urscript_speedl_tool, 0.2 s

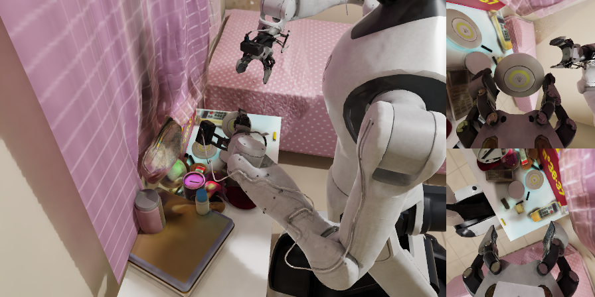R 91 704 1038, -34 82 -47, -81 0 59, 99. L 38 754 850, -7 36 93, 29 -89 36, 94. Camera 936, 0 71 71, 100 1 0

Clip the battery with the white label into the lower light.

speedl(in_tool([0.000, 0.000, 0.000, 0.00, 0.00, 0.00]), a=5) # right
rq_move(43) # right
speedl(in_tool([-0.028, -0.073, 0.071, 0.91, -0.23, 0.97]), a=5) # left
rq_move(129) # left
